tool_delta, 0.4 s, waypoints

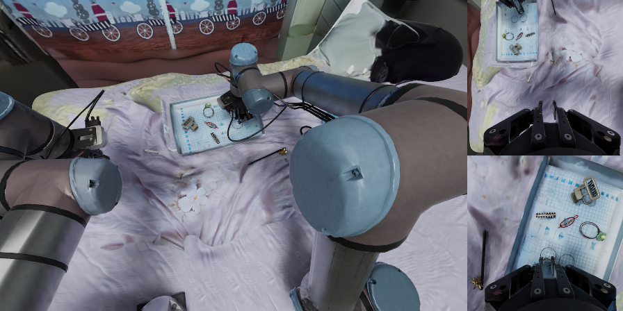R 23 702 485, -1 100 1, -56 -1 83, 20. L -357 516 208, -3 99 14, 23 14 -96, 24. Camera 785, 0 91 41, 100 0 0

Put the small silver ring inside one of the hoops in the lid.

R503504531500500500481 L500500500500500500499
